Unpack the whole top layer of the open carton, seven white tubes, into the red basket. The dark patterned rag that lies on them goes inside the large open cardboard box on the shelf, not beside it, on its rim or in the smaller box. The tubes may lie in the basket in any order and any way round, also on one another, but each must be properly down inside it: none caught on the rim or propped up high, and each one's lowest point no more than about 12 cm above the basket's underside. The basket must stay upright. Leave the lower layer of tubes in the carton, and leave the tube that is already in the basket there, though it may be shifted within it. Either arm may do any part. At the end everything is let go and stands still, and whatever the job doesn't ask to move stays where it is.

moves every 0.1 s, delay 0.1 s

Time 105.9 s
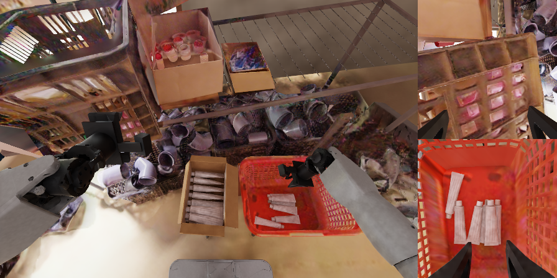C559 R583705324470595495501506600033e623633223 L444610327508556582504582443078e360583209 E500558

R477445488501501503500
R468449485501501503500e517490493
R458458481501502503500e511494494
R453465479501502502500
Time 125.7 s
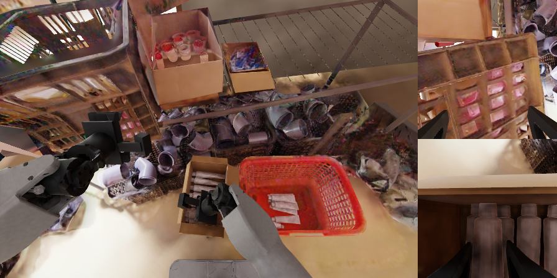C559 R488697290456590496510510599034e568649199 L444610327508556582504582443078e360582209 E500558

R500510502502500499500
R499507501
R498504499
R498501500500500501475
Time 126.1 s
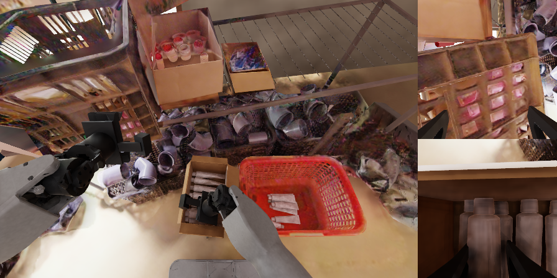C559 R489700291457590498511508599034e568649199 L444610327508556582504582443078e360582209 E500558

R498500500501500501475
R498500500501500500486
R499501499500499500486
R500501499500500500487
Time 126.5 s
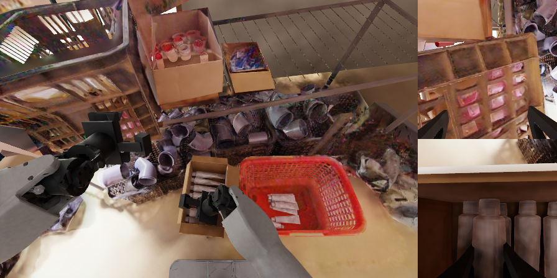C559 R489699291457590498511507599024e568649199 L444610327508556582504582443078e360582209 E500558

hold
hold
R500502499
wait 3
R500493499
R500485500
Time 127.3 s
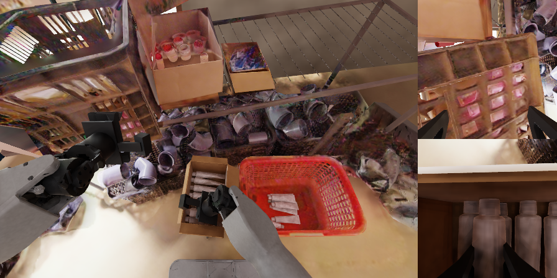C559 R489699291457590498511507599024e569649199 L444610327508556582504582443078e360582209 E500558

R499473501
R499466502e496501503
R500463503e495501503
R499463504
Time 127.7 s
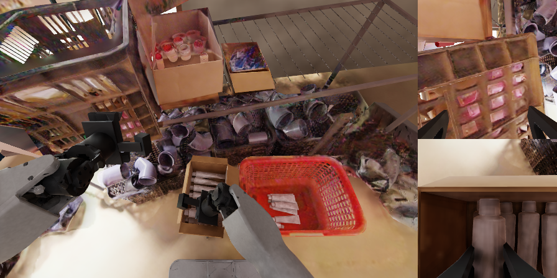C559 R489688289458591497510508599024e569649199 L444610327508556582504582443078e360582209 E500558

R498469503
R500475505
R500486505e495501504
R501495504e494501501
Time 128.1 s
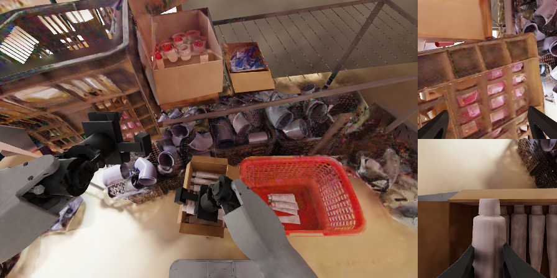C559 R489678290457590498510507599024e568650201 L444610327508556582504582443078e360582209 E500558

R499498502
R498499500
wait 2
R510497500
R521493500
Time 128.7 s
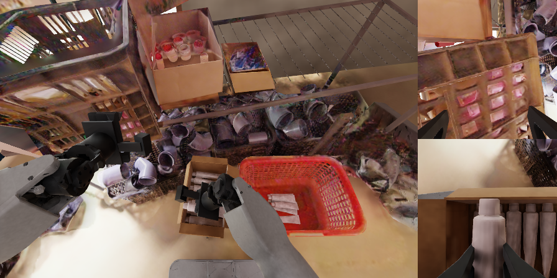C559 R489677291457590498510507599024e570649201 L444610327508556582504582443078e360582209 E500558

R539491502499499500490
R553492505
R563497512499499497490
R564501515498498496490
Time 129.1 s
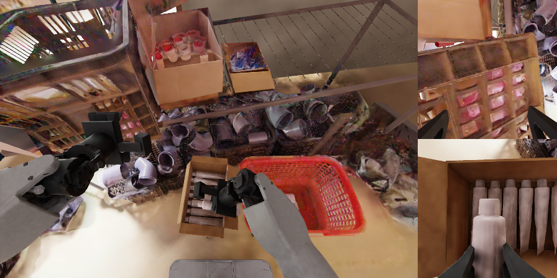C559 R508673292457590496509509599024e579649201 L444610327508556582504582443078e360582209 E500558

R564503520498498497490
R565504525498498497490e557489526
R565505527498497496490e564484531
R572506529497496495490e566480533
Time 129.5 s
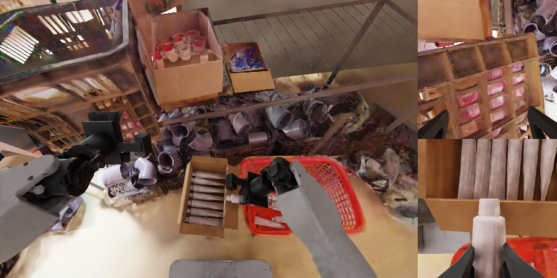C559 R529674297458590489506514599024e596645207 L444610327508556582504582443078e360582209 E500558

R581507533498497495490e564476532
R584507535498498494490e560474530
R580513531497498495490e553473527
R575518529496498495490e545474525
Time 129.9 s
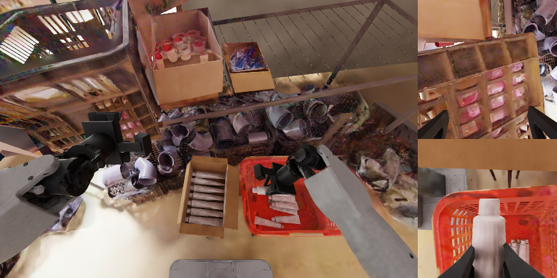C559 R556678307463591483501519598024e615638216 L444610327508556582504582443078e360582209 E500558

R566530523496499494490
R557537519496498495490
R539549509495498497490e514489518
R530558503494499497490e511490519
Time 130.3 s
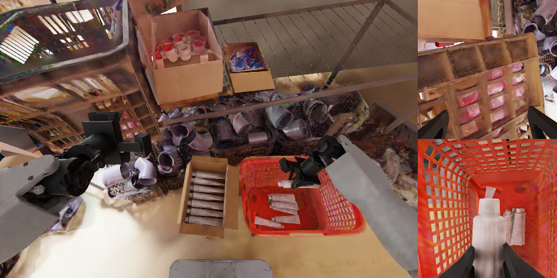C559 R578694314468592476500525597024e624632223 L444610327508556582504582443078e360582209 E500558

R526561499494499496490
R522559503496501497490
R508561499496500498490
R496566493495499499490e475511520
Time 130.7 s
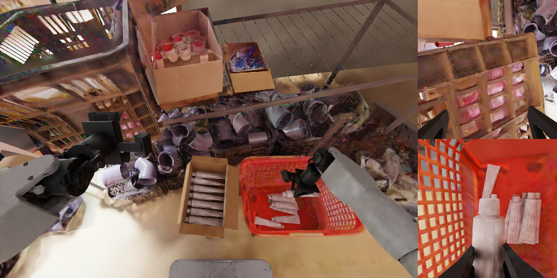C559 R588719311474591468501533594023e621632229 L444610327508556582504582443078e360582209 E500558

R494565493495499499490e472511524
R501562497496500498490
R504557501497501498490
R500552500496500498490
